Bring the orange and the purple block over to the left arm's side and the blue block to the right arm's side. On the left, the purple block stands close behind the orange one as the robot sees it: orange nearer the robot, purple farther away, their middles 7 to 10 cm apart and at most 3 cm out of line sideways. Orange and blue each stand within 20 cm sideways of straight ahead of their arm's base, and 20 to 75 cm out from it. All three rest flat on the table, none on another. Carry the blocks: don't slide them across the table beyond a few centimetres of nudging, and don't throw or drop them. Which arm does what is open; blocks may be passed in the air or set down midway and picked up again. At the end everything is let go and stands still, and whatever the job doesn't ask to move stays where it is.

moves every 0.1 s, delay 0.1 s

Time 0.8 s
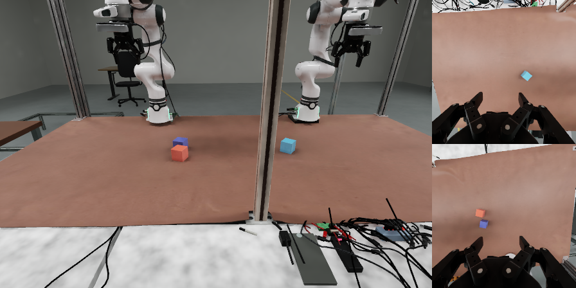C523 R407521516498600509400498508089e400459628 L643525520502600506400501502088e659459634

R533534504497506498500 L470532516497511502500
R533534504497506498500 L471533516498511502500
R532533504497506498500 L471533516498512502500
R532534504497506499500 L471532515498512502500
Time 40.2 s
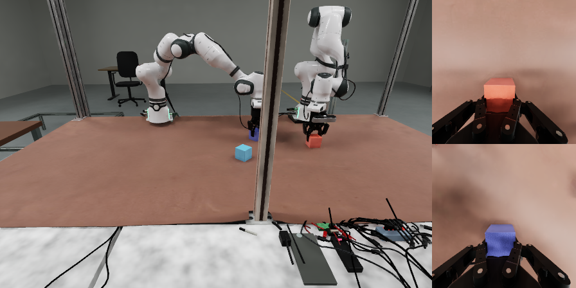C523 R560624576501600501426501433054e459500606 L636623552500600500400500497054e656465617

R498501500 L501498500
R498501500 L501498500
R498501500 L500498500
R498501500 L500498500
R498501500
R498501500
R498501500
R498501500
R498501500
hold
R498501500500500501536 L500500501500500500535
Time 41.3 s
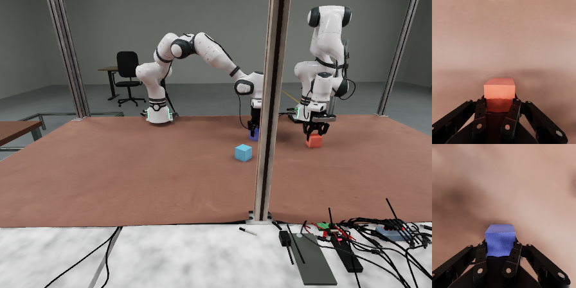C523 R560624576501600501426501433054e459500606 L636623552500600500400500497054e656464618

R498501500500500501536 L500500501500500500535
R498501500500500500536 L500500501500500500535
R501499502500500500527 L500500500500500500527
R504496504500499499515 L500500500500500500515
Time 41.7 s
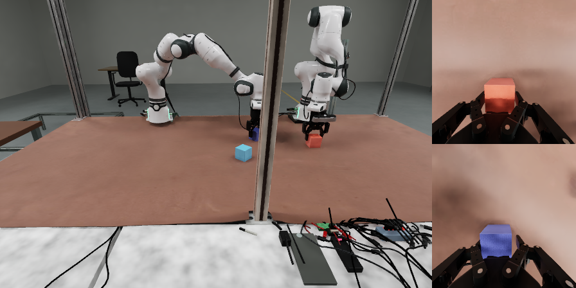C523 R558625574499600500426499433081e459500606 L636623552500600500400500497080e656464618

R506493505
R506493504
R504494504
R501496502
